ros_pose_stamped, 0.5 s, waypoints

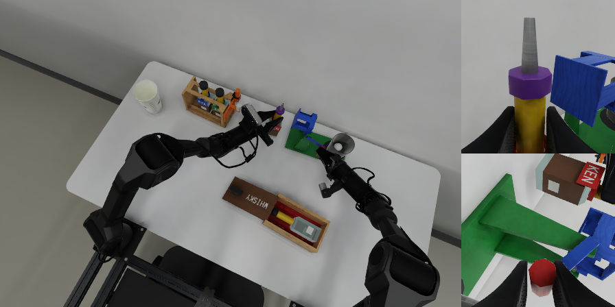R 486 -166 97, 56 76 -33, -3 42 91, 18. L 530 10 133, 81 -58 -4, -58 -81 0, 20. Camera 109 -19 869, 31 14 -94, 42 -91 0
right_pose: {position: {x: 0.4860, y: -0.1656, z: 0.0972}, orientation: {x: 0.146, y: 0.802, z: 0.520, w: 0.254}}
right_gripper: {position: 0.0179}
left_pose: {position: {x: 0.5305, y: 0.0103, z: 0.1329}, orientation: {x: 0.685, y: -0.221, z: 0.662, w: 0.210}}
left_gripper: {position: 0.0202}

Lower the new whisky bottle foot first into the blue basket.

right_pose: {position: {x: 0.4851, y: -0.1608, z: 0.1547}, orientation: {x: 0.160, y: 0.777, z: 0.558, w: 0.244}}
right_gripper: {position: 0.0329}
left_pose: {position: {x: 0.5217, y: -0.0111, z: 0.2497}, orientation: {x: 0.630, y: -0.328, z: 0.682, w: 0.172}}
left_gripper: {position: 0.0000}
